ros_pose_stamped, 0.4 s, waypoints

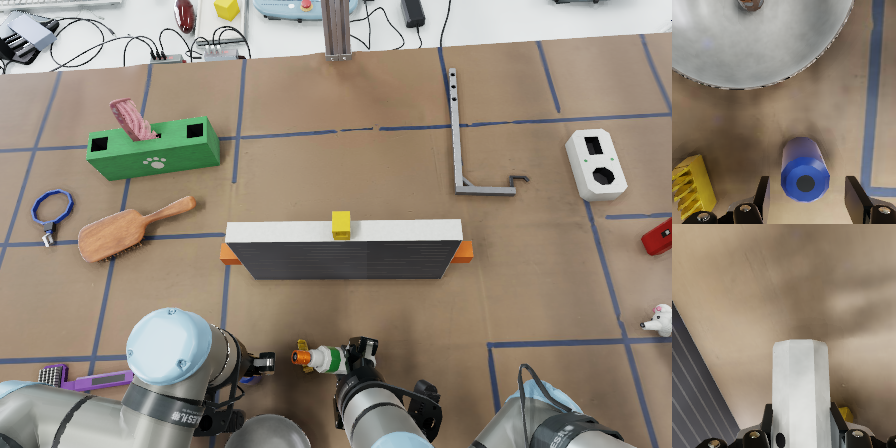R 284 9 78, 46 23 -86, -87 32 -38, 39. L 279 180 66, 1 1 -100, 0 100 1, 55. Camera 203 -18 813, 41 4 -91, -2 -100 -6
right_pose: {position: {x: 0.2843, y: 0.0086, z: 0.0783}, orientation: {x: -0.581, y: 0.769, z: -0.051, w: 0.262}}
right_gripper: {position: 0.0389}
left_pose: {position: {x: 0.2788, y: 0.1798, z: 0.0658}, orientation: {x: -0.002, y: 1.000, z: 0.003, w: 0.003}}
left_gripper: {position: 0.0546}

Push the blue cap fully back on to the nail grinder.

right_pose: {position: {x: 0.2841, y: 0.0086, z: 0.0783}, orientation: {x: -0.581, y: 0.769, z: -0.051, w: 0.262}}
right_gripper: {position: 0.0003}
left_pose: {position: {x: 0.2773, y: 0.1799, z: 0.0390}, orientation: {x: -0.002, y: 1.000, z: 0.003, w: 0.002}}
left_gripper: {position: 0.0148}
